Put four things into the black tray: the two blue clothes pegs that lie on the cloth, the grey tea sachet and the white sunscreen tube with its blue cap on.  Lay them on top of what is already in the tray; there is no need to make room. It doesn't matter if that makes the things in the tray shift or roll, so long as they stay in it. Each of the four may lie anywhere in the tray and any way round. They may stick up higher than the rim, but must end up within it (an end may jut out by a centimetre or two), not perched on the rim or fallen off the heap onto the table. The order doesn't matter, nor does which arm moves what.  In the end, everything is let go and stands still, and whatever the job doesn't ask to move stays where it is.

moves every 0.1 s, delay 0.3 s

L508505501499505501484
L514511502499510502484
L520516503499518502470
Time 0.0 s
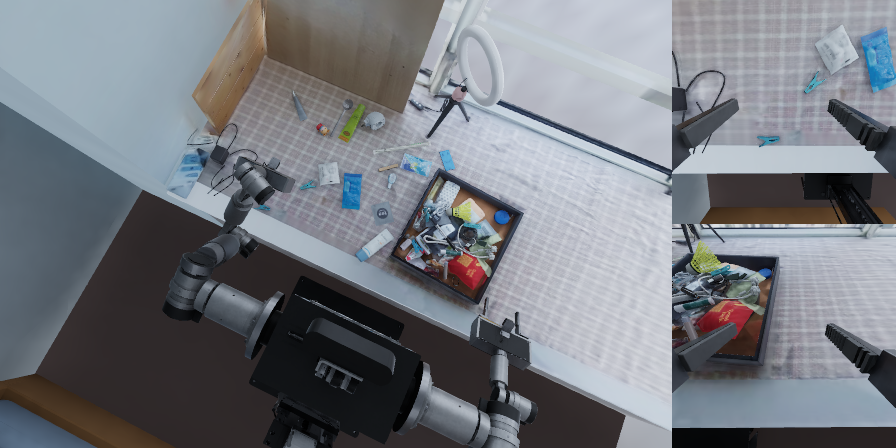C578 R626821251535562570590500456092e583799133 L454818354515595527590499456093e421803305

L523520503498525503477
L522522503497526504471
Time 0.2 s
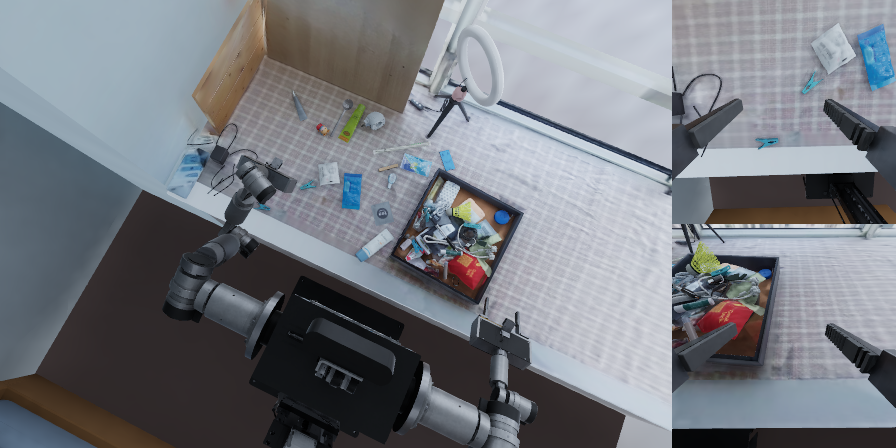C578 R626821251535562570590500456092e583799133 L456819355516595526587499451080e421803306

L520524503497526504483
L517526503498526504493
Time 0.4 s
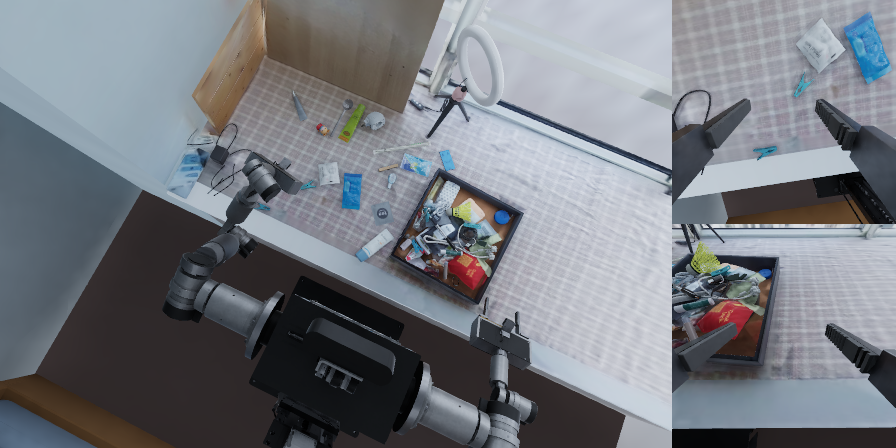C578 R626821251535562570590500456092e583799133 L462823355519596522578499438061e420802306

L516527503498526504500
L511525503498517503500
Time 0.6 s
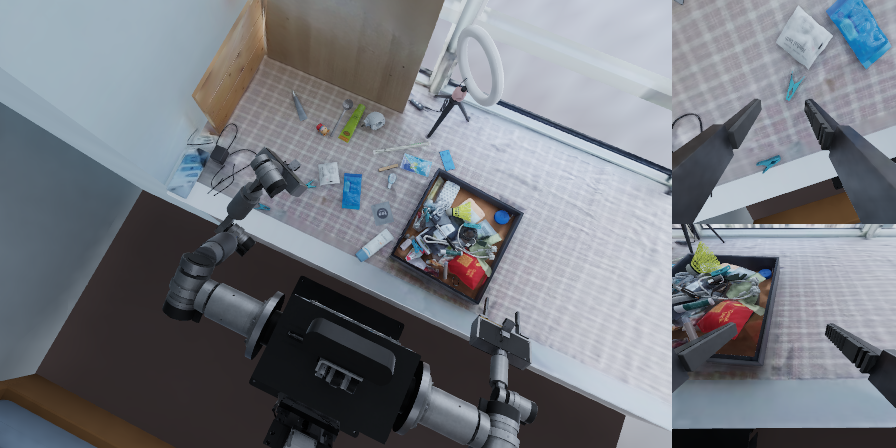C578 R626821251535562570590500456092e583799133 L468828356520597516564500423042e418801308

L507522502499509502500
L502513501500504501500
